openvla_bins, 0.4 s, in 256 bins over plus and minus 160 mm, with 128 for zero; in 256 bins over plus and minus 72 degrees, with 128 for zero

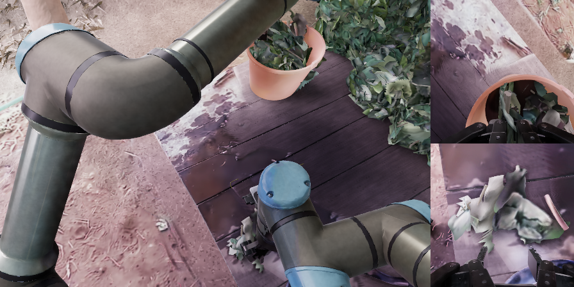R 126 238 759, 8 57 82, 94 -32 13, 54. L 127 -293 925, 5 51 86, 18 -85 50, 9. Camera 833, -8 -56 -82

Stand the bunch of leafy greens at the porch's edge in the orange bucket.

128 128 128 128 128 128 160 131 114 136 134 129 127 104
